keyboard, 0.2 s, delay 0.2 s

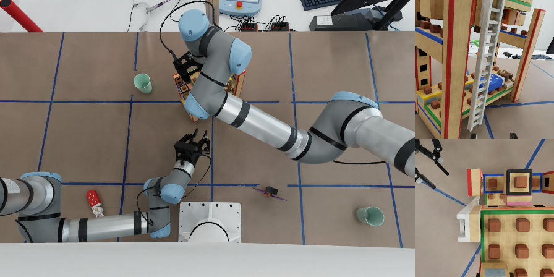R 1 815 436, 15 99 8, -49 0 87, 32. L -50 994 271, 33 39 86, 94 -14 -30, 39. Camera 1103, -2 97 24, 100 2 0

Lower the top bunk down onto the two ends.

R> f2 x32
